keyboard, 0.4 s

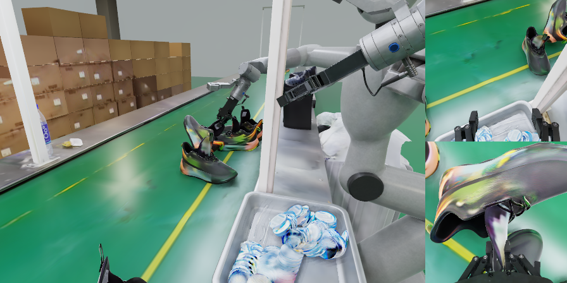R 29 319 1112, -51 86 -6, -38 -16 91, 14. L 156 86 490, -63 57 53, 65 0 76, 70. Camera 463, 0 34 94, 100 0 0

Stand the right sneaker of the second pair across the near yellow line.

R> d19 r14 s5 i6 q12 l13 x14
